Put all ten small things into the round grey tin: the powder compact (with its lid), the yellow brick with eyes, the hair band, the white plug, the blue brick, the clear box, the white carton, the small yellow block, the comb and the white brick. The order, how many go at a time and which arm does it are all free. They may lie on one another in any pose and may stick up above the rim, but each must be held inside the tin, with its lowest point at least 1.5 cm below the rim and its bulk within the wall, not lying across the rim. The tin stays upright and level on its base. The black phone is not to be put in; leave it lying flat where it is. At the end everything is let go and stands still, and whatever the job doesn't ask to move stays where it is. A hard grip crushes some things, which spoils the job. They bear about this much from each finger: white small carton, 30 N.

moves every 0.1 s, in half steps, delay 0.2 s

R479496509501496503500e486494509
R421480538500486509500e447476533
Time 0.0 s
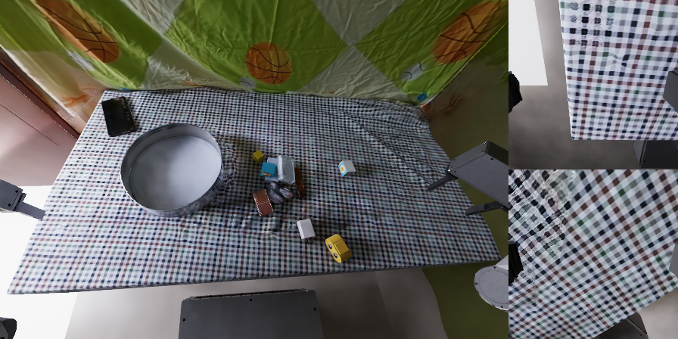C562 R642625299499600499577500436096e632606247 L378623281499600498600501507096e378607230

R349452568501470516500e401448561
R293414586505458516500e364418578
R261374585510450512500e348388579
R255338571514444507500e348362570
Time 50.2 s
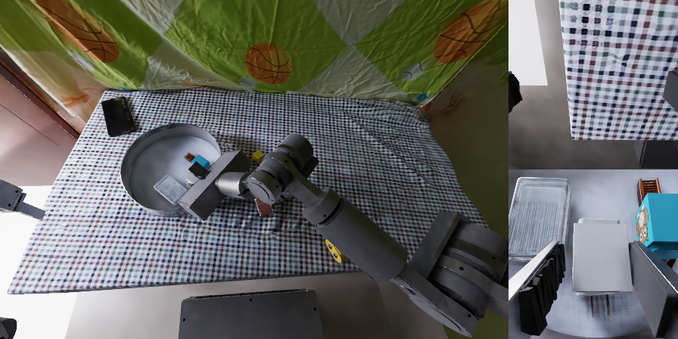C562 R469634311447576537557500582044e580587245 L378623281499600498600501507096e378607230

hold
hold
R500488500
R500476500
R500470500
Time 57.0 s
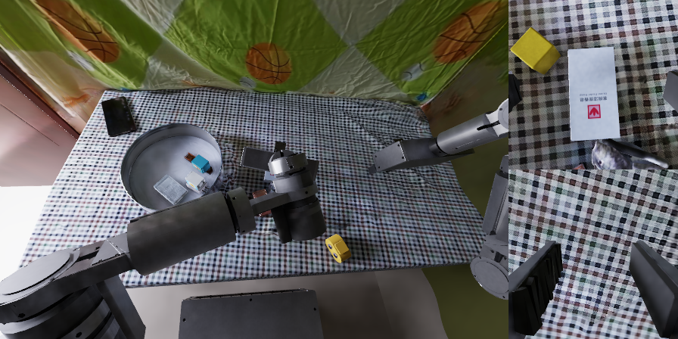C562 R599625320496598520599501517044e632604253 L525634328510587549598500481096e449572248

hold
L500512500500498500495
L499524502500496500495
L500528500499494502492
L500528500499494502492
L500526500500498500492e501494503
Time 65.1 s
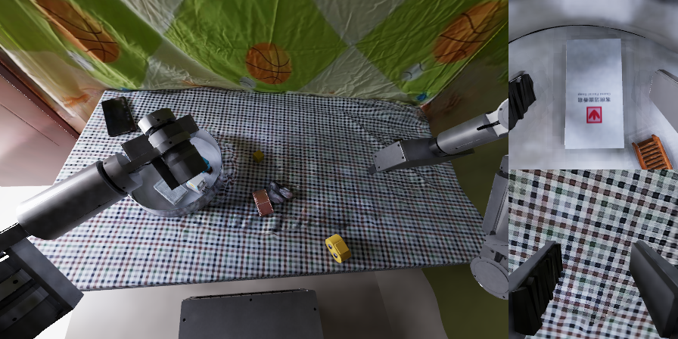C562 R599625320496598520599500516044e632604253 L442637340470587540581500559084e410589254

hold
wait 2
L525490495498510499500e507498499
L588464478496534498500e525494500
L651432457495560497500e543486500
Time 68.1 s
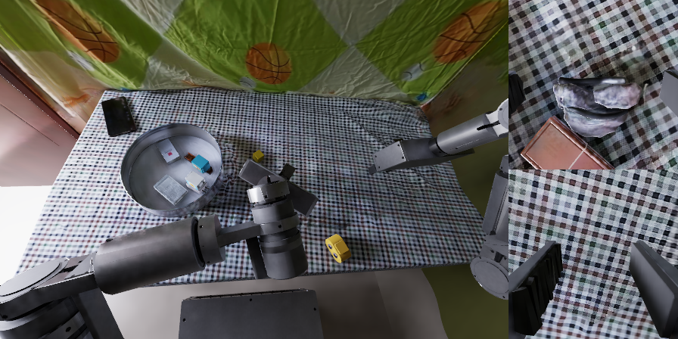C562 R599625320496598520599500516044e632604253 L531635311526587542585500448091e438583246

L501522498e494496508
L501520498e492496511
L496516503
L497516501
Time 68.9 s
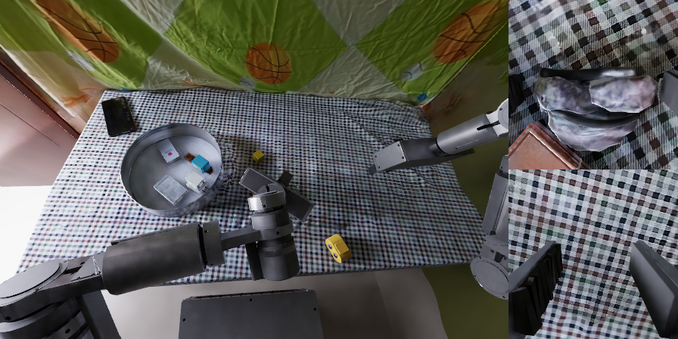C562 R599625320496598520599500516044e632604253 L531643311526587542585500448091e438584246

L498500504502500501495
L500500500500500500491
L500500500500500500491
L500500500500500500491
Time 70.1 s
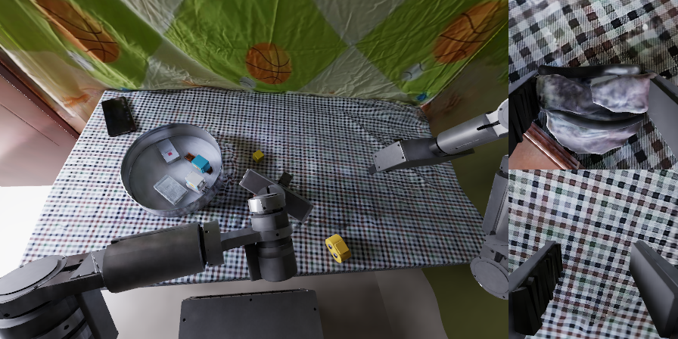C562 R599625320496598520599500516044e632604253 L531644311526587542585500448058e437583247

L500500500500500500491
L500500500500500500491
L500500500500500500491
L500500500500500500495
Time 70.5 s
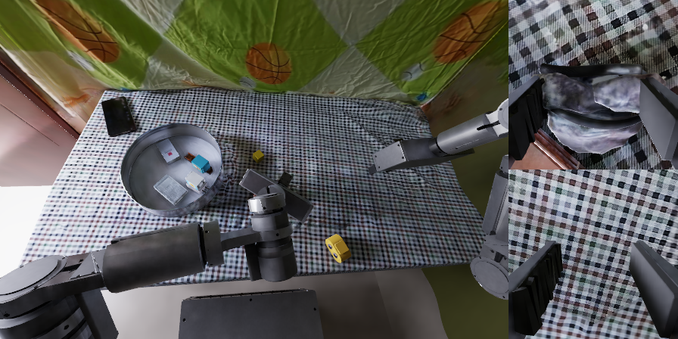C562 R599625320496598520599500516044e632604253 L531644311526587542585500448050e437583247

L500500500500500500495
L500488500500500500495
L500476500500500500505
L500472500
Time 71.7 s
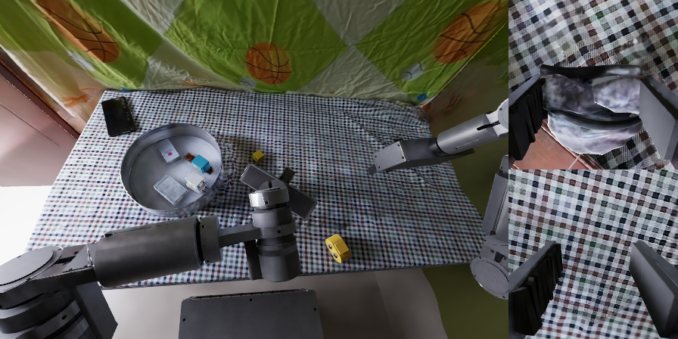C562 R599625320496598520599500516044e632604253 L531638311526587542585500448050e435581250

hold
L477490509500496500500e487504504
L422462532497488501500e453512516
L361430558494478499500e421520526
L322406574496470498500e402520528
L321408567499470497500e407518522
L374436542502480496500e435512511
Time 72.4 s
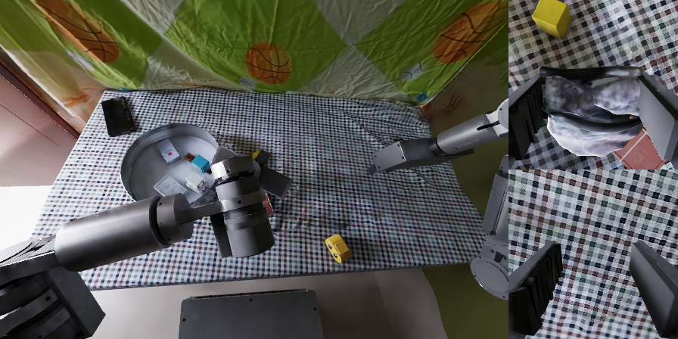C562 R599625320496598520599500516044e632604253 L510627319521588543591499458050e426584253

L449474516501492498500e471506503
L490496502
hold
hold
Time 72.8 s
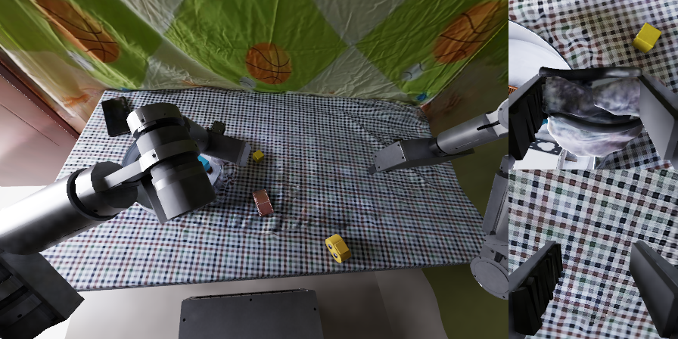C562 R599625320496598520599500516044e632604253 L489617326516588545595498469050e413586256

hold
L451522524500490500500e471512496
L339566571502468501500e410536482
L246594593504452502500e367548469
L279574565503460504500e390536469
L398532523501482503500e453514487
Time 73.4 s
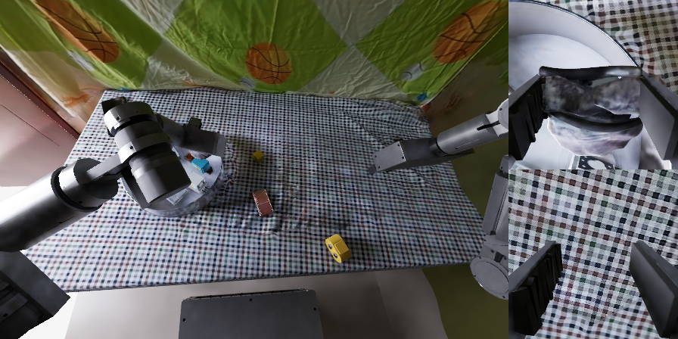C562 R599625320496598520599500516044e632604253 L467625336509587549599498484050e404590254

L482506504
hold
hold
hold
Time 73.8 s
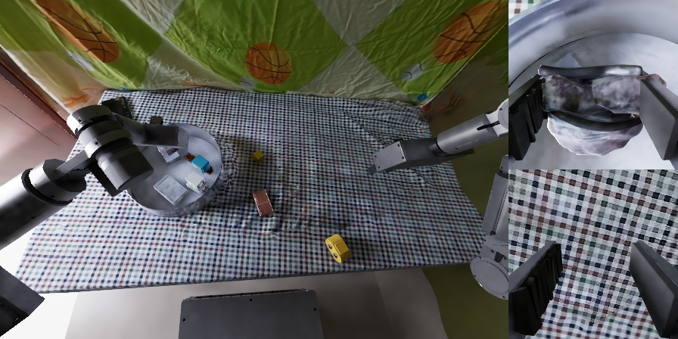C562 R599625320496598520599500516044e632604253 L446632342502587550600500497050e391594250

L500510500
L500518500
L498518499
L498514499
L500514500
L500508500499500502537
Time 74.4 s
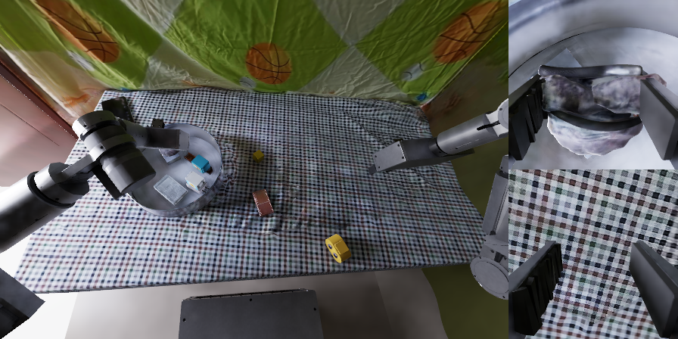C562 R599625320496598520599500516044e632604253 L446635342502587550600500497050e391595249

L500502500499500502537
L500500500500500500515
hold
hold
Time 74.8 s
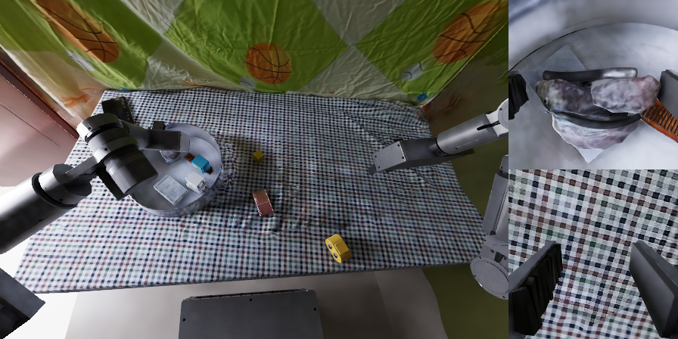C562 R599625320496598520599500516044e632604253 L446636342501587550600500497087e392595249

hold
L500488500
L500476500
L502472501
L502472501
L500478500500500500495
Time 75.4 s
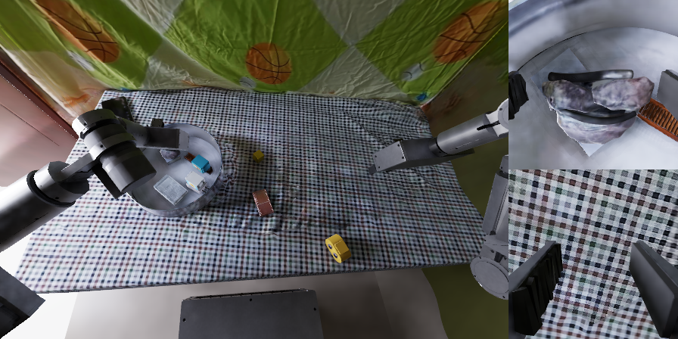C562 R599625320496598520599500516044e632604253 L446633342501587550600500497087e392594250

L500484500500500500495
L502492501500500500491
L502496501501500498491
L500500500500500500491
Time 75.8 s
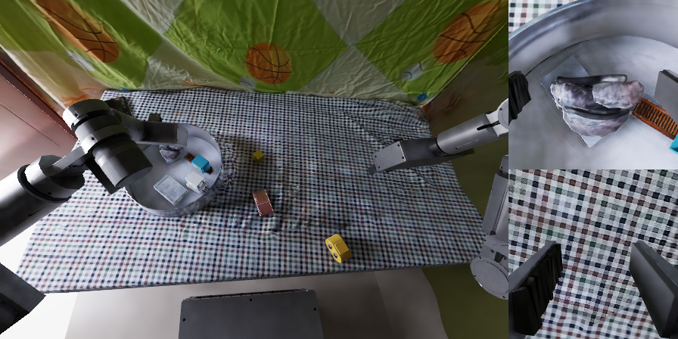C562 R599625320496598520599500516044e632604253 L446629342501587550600500497079e392593251

L500500500500500500491
L500500500500500500491
L500500500500500500494
hold
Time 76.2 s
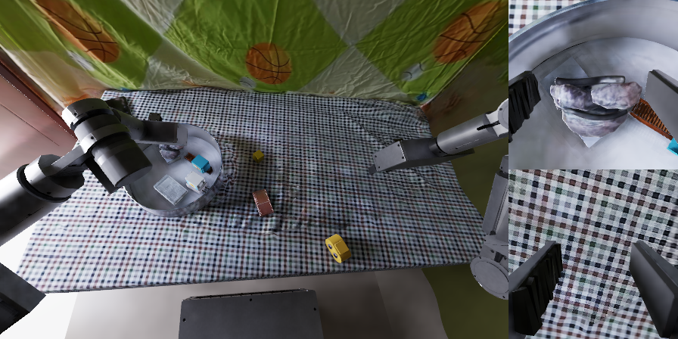C562 R599625320496598520599500516044e632604253 L446629342501587550600500497067e392593251

hold
hold
L525500491495498497500e515494506
L588494465485492490500e556478522
L652478433473486486500e602456538
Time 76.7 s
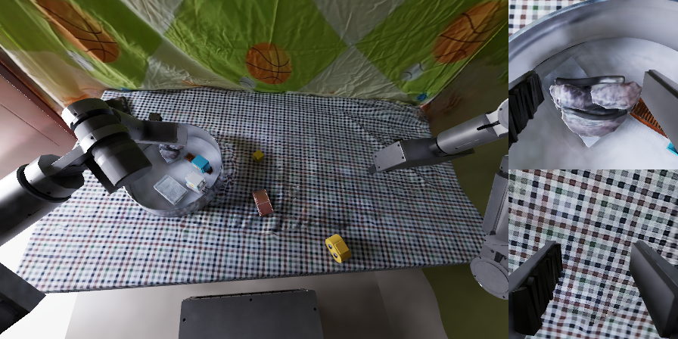C562 R599625320496598520599500516044e632604253 L447629341501587549600500498066e394592252

L683458408470484489500e630434541
L674442399471484494500e634422534
L636440409478486500500e615426522
L582456442487490502500e573448511
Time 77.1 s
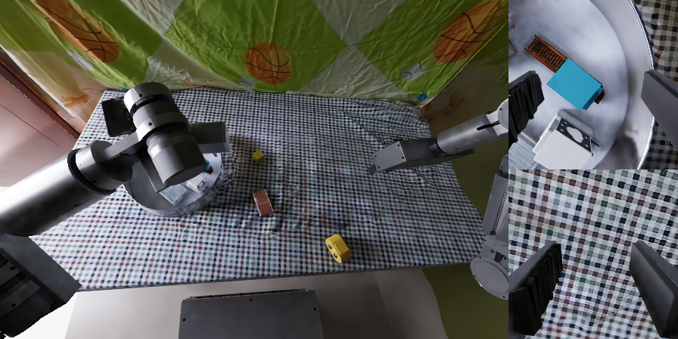C562 R599625320496598520599500516044e632604253 L478624325504595531599492510066e413583258

L532480478e529478504
L506496497
hold
hold
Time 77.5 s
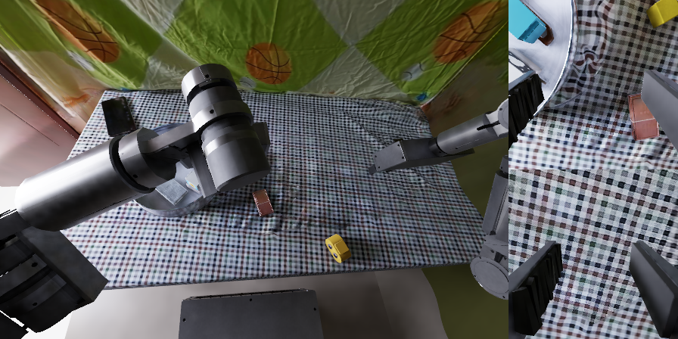C562 R599625320496598520599500516044e632604253 L493617315502597523598494517066e428573261

hold
L514510494e511498497
L548534478495496502500e540490487
L581558457491490504500e574480475
L597566444491486504500e591474464
L590562443493484505500e592472458
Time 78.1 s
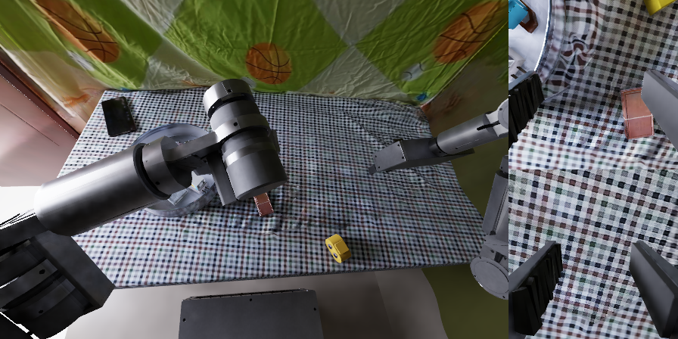C562 R599625320496598520599500516044e632604253 L502624310499598520598496521065e435571258

L572548452497484505500e578474459
L543528470501490503500e548482473
L515510488e516494490
hold
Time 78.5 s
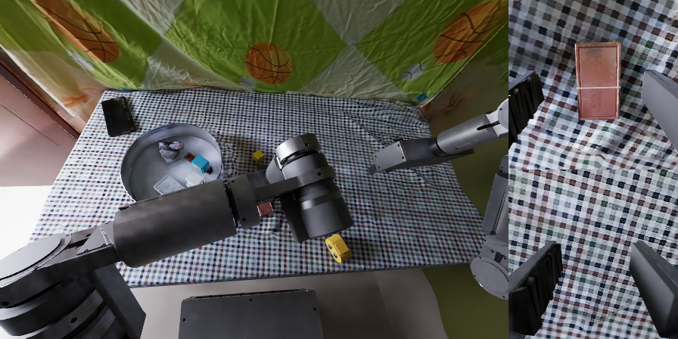C562 R599625320496598520599500516044e632604253 L517634301495598517595500531065e449567251

hold
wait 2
L500512500
L500522500
L500524500
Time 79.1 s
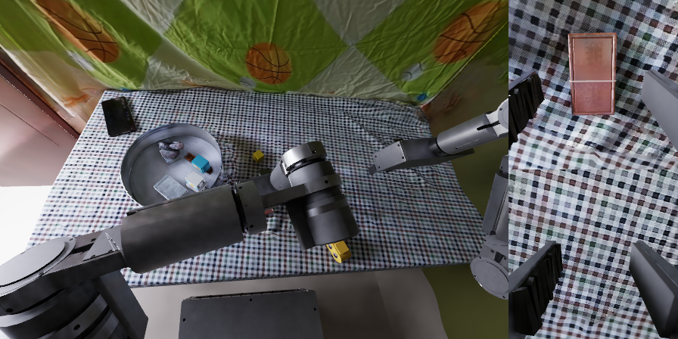C562 R599625320496598520599500516044e632604253 L518635301495598517595500532065e451567250

L500522500
L498520499e496494507
L498518499e494492511
L498514504
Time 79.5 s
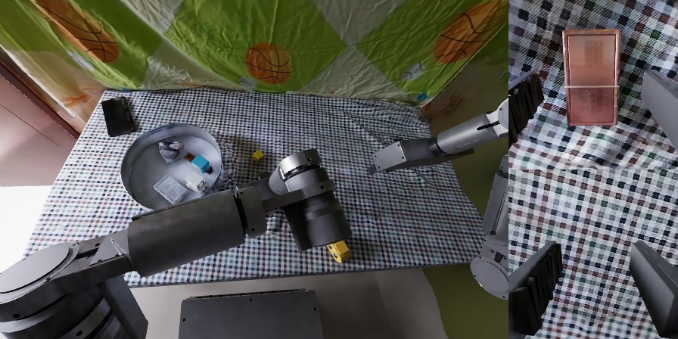C562 R599625320496598520599500516044e632604253 L518640300495599516595500532065e451568249

L499514502
L500512500
L500508500
L500506500
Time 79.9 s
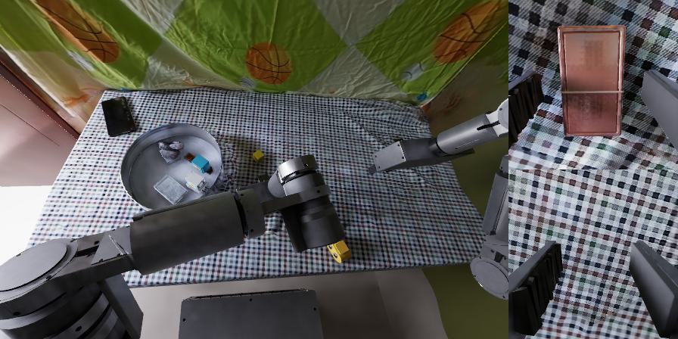C562 R599625320496598520599500516044e632604253 L518643301495598517595500532065e451567250

L500508500e497490510
L500508500e496488512
L495502504502500501472
L498500499500500500472
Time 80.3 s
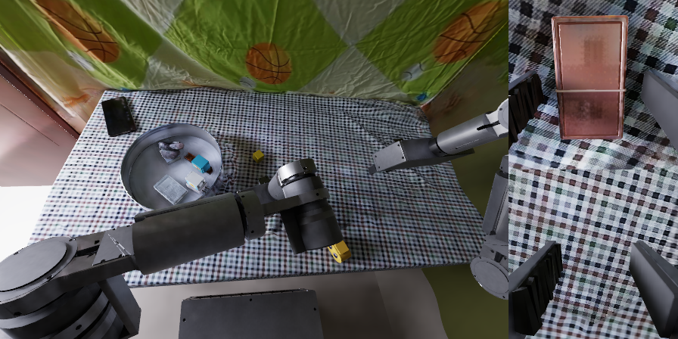C562 R599625320496598520599500516044e632604253 L518645300495599516595500532065e451567251

L500500500500500500489
hold
hold
hold
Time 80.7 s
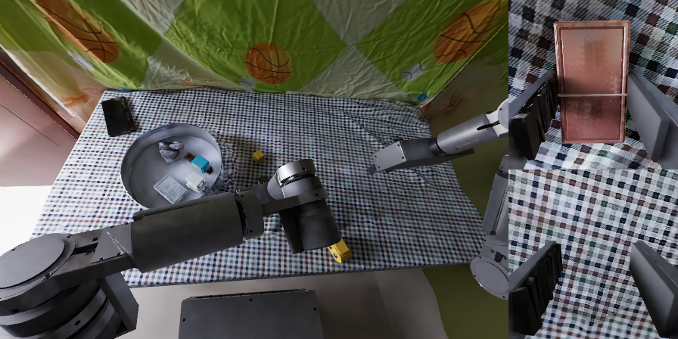C562 R599625320496598520599500516044e632604253 L518645300495598517595500532041e450566251

L500488500500500500506
L500476500
L500472500
L500484500
L502496501e501490507
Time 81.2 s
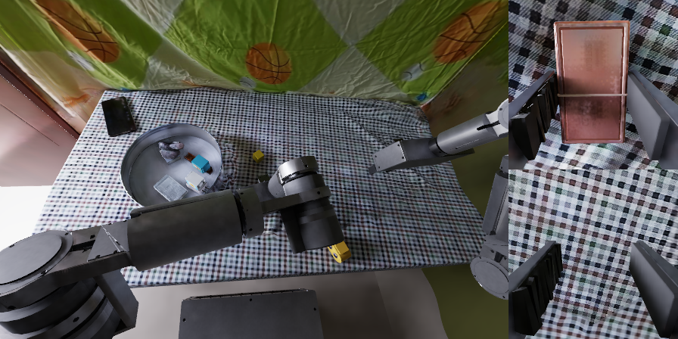C562 R599625320496598520599500516044e632604253 L518642300495598517595500532041e450566252

Le502490505
hold
hold
hold
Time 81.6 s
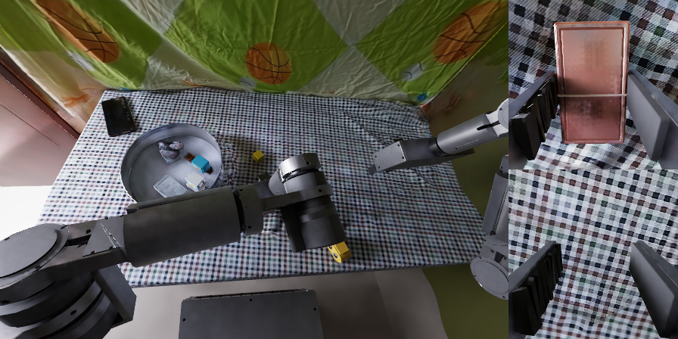C562 R599625320496598520599500516044e632604253 L518641300495598517595500532041e449564254

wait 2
L490492502497498501500e495498506
L465474507495496502500e475502518
L435446516493492501500e447506536
L407420526491486500500e427508545
L388402536494484499500e415506546
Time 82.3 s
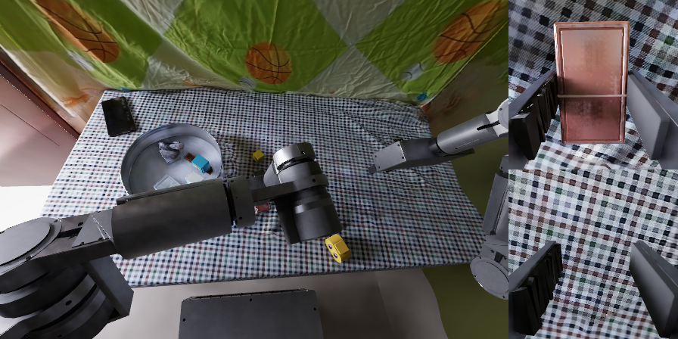C562 R599625320496598520599500516044e632604253 L510634301493599513594502535041e442565258

L377392542499484497500e410506543
L374394542502482496500e413504536
L392414534502484496500e430502526
L433446521504490497500e457500514
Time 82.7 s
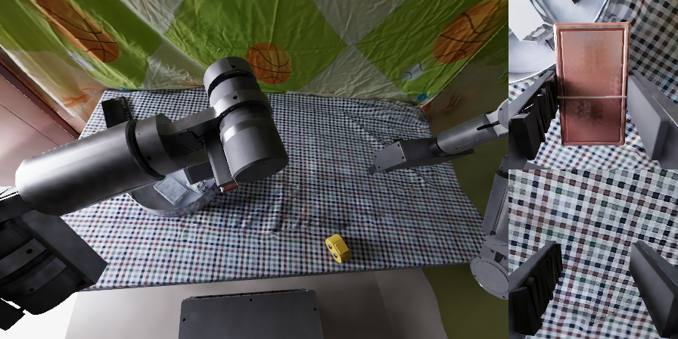C562 R599625320496598520599500516044e632604253 L484612309492599510589502546041e427566266

L475480509e484500505
L495496502
L500500500
hold
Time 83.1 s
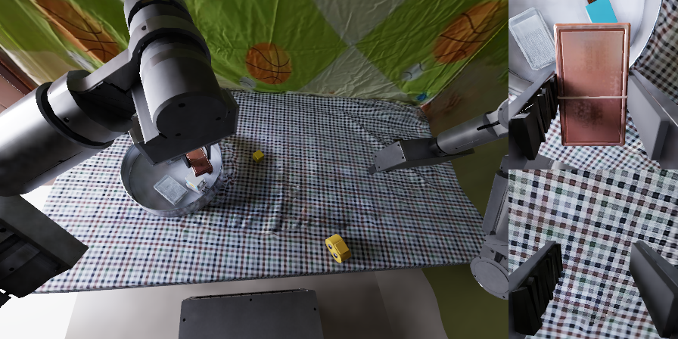C562 R599625320496598520599500516044e632604253 L476606312493599511587501550041e417569268

hold
L456542520498488499500e464526495
L348636558501462498500e386582472
L251698571507444504500e328614444
L335622531503466506500e392566460
L392570509501482507500e435532473
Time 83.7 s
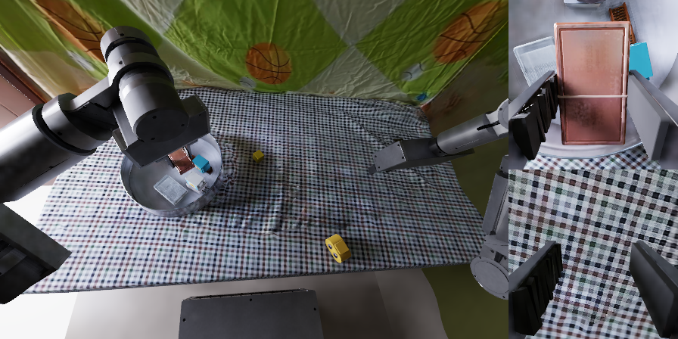C562 R599625320496598520599500516044e632604253 L447630323491599512572498569041e404577264

L439538509501490503500e464518483
L478514500
hold
hold
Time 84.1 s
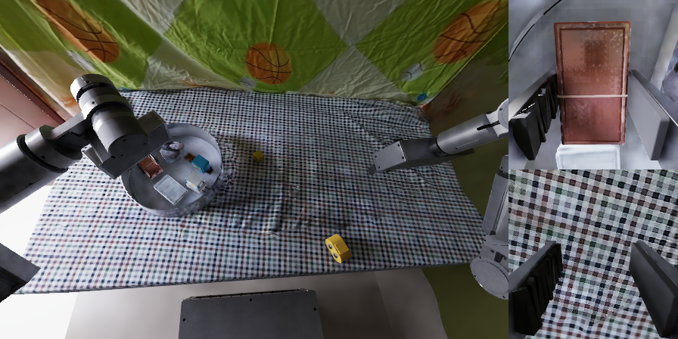C562 R599625320496598520599500516044e632604253 L433638324487599511566500575041e390585259

hold
L500510500
L500518500
L500518500
L500514500
L498514499
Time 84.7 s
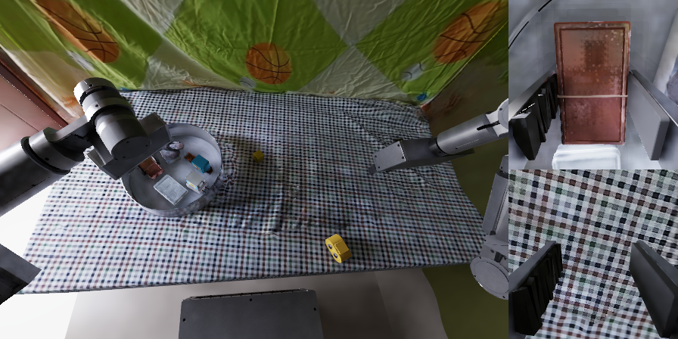C562 R599625320496598520599500516044e632604253 L433641324487599511566500575041e391586259

L499508497500500500514
L501502498500500500512
hold
hold
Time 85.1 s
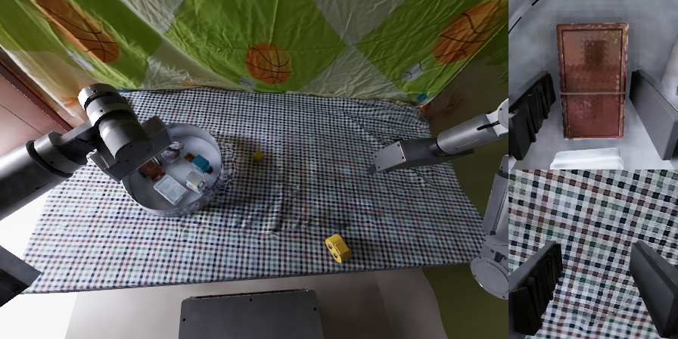C562 R599625320496598520599500516044e632604253 L434643324487599511566500575054e390586258

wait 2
L500488500
L500476500
L501472503
L501472503
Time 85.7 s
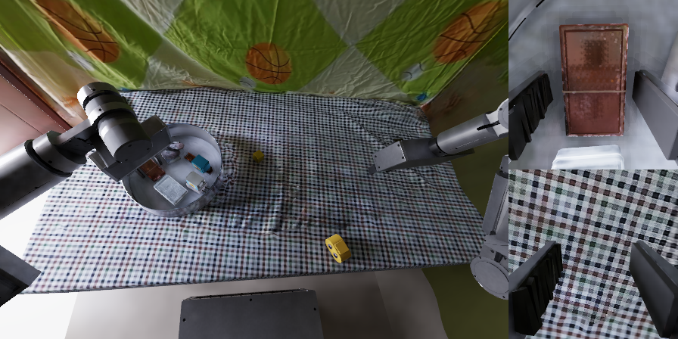C562 R599625320496598520599500516044e632604253 L433641323487599511566500575054e390586258

L500472500
L500484500
L502496501
hold
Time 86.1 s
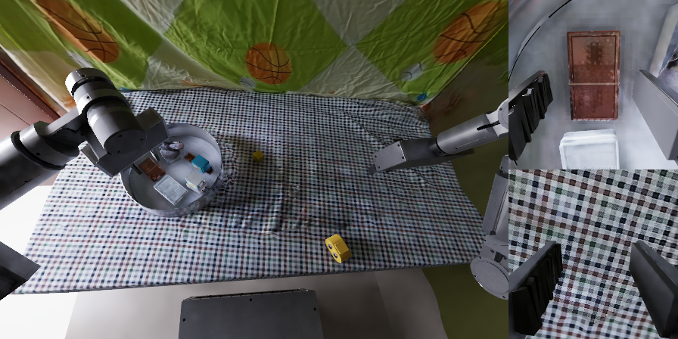C562 R599625320496598520599500516044e632604253 L433635324487599511566500575054e391584260

hold
L564482486502526496500e523498503
L698444441507580490500e575488508
L780414391511616488500e613480509
L718426393511596492500e595480504
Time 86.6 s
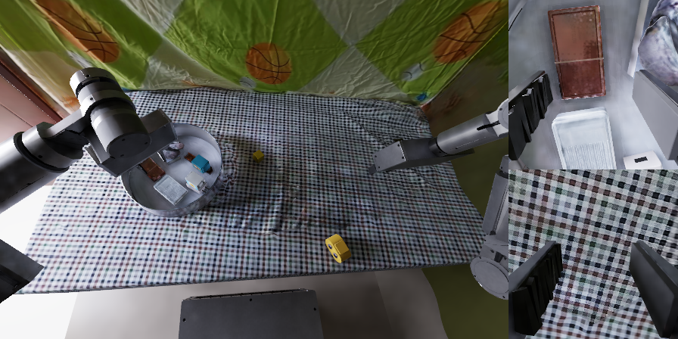C562 R599625320496598520599500516044e632604253 L446632320492599514579498562054e395584260

L592466449506542497500e542490502
L516492490500508500500
hold
hold
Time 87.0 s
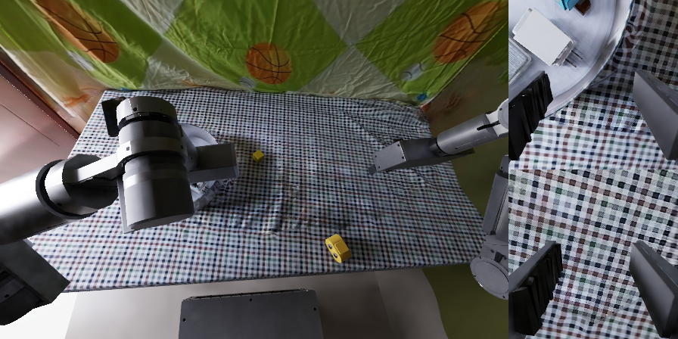C562 R599625320496598520599500516044e632604253 L480621305506598520599491514054e409581261

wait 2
L513504498500504500500e505500498
L551512488503518499500e524498497
L598522477505536496500e545494492
L637528463507552495500e565492489
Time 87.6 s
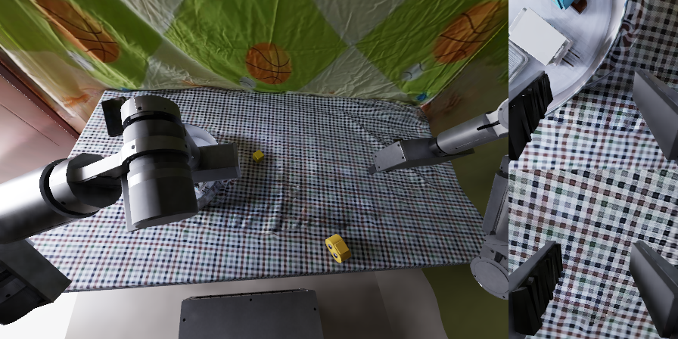C562 R599625320496598520599500516044e632604253 L485622304507598521599491508054e413580261

L663532447509564496500e581486484
L679530433513570496500e591482477
L683524426517572493500e593480469
L678520419522572493500e590478466
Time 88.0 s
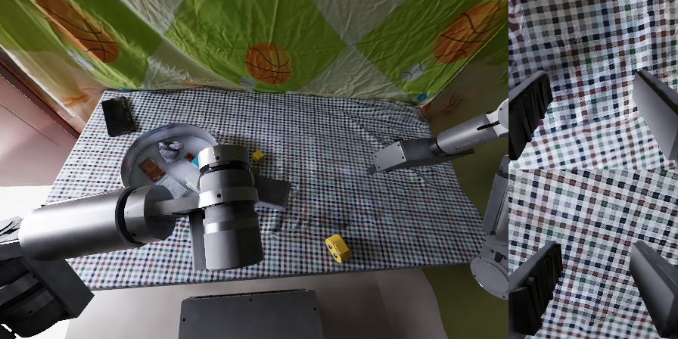C562 R599625320496598520599500516044e632604253 L519628294521595521592488462054e428577257

L665512417524568492500e585476463
L646504423524562492500e576476463
L618498433522552493500e563478465
L586496448516538495500e546484472
